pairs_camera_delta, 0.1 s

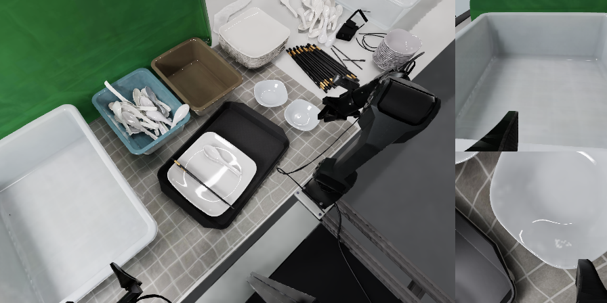R 327 -118 814, -44 29 85, 89 26 37, 23. L -283 287 508, -68 -57 46, 73 -62 30, 98. Camera 774, 0 -41 -91

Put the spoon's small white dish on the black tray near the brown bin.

R: position x=+30 y=-15 z=+17 rotation rx=-1.5 ry=-1.0 rz=+6.9 grip=-1 | L: position x=+0 y=+0 z=+0 rotation rx=-0.1 ry=+0.0 rz=+0.1 grip=+1
